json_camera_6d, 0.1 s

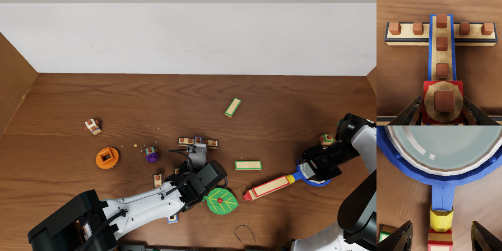R 393 154 689, -20 54 82, 36 82 -45, 48. L 28 132 717, 9 -25 96, 99 7 -7, 31. Camera 754, -2 -49 -87
{"right": {"position": [0.393, 0.154, 0.689], "rotation": [0.910, -0.208, 0.358, 0.363, 0.817, -0.447], "gripper": 0.048}, "left": {"position": [0.028, 0.132, 0.717], "rotation": [0.053, -0.964, -0.259, 0.995, 0.073, -0.070], "gripper": 0.031}}

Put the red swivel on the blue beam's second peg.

{"right": {"position": [0.392, 0.154, 0.689], "rotation": [0.909, -0.208, 0.360, 0.364, 0.817, -0.447], "gripper": 0.049}, "left": {"position": [0.028, 0.134, 0.721], "rotation": [0.059, -0.965, -0.255, 0.994, 0.081, -0.075], "gripper": 0.000}}
